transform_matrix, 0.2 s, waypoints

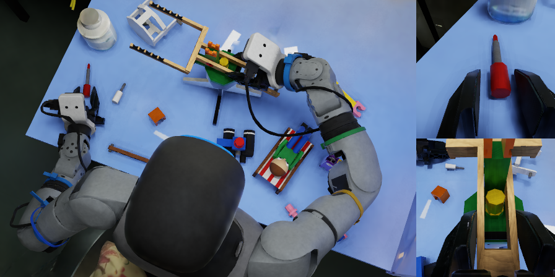R 315 42 155, 0 86 -52, 100 -1 0, 33. L 197 340 10, 87 34 -35, 37 -93 0, 30. Camera -14 -32 1008, 20 8 -98, 36 -93 0
right matrix: 0.004 1.000 0.005 0.315 0.518 -0.006 0.855 0.042 0.855 -0.001 -0.518 0.155; gripper: 0.033
left matrix: 0.322 0.368 0.872 0.197 0.131 -0.930 0.344 0.340 0.938 0.003 -0.348 0.010; gripper: 0.030

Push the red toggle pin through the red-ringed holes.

right matrix: 0.004 1.000 0.004 0.315 0.517 -0.006 0.856 0.042 0.856 -0.001 -0.517 0.155; gripper: 0.000
left matrix: 0.320 0.369 0.873 0.197 0.131 -0.930 0.345 0.340 0.938 0.004 -0.346 0.010; gripper: 0.000
